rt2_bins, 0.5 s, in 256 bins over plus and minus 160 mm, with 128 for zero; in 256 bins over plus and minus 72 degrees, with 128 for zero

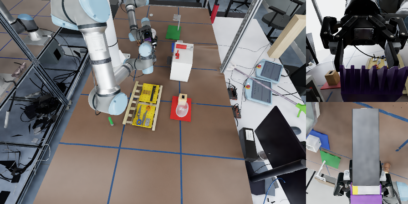R 315 -41 257, -1 89 -46, -94 -16 -29, 64. L 334 -35 193, 24 -93 -26, -95 -16 -28, 43. Camera 422 -1125 1014, -3 57 -82, 100 8 1

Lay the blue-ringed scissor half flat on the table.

0 128 119 133 128 128 128 68 157 163 128 136 140 146 247
